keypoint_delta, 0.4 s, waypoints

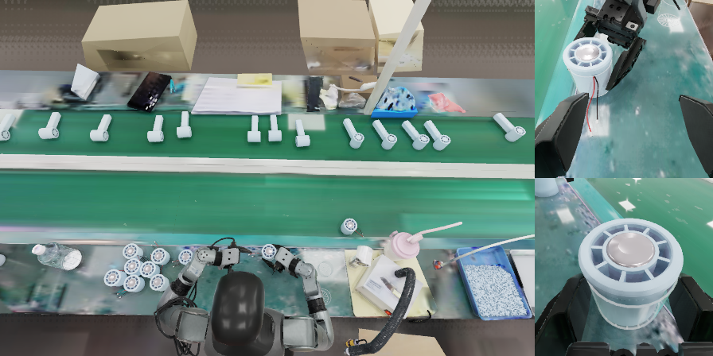R 18 1062 224, -80 36 47, 50 0 86, 54. L -56 1005 175, 89 46 -5, -5 -2 -100, 70. Camera 1109, 1 89 46, 100 -1 0

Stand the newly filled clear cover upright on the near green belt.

R475504578552502586525503504 L498499501500501504500501495
